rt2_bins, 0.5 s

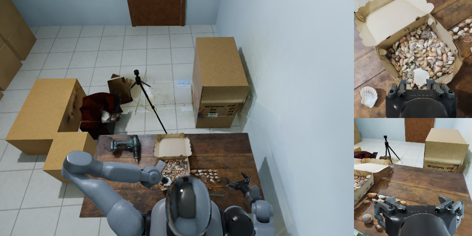R 303 -328 168, 80 22 -57, 26 -96 0, 103. L 306 111 107, 24 -16 -96, -56 -83 0, 49. Camera -93 38 1393, 56 -1 -83, -2 -100 1

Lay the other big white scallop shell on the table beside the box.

0 128 128 128 128 128 128 0 128 114 107 128 128 117 77
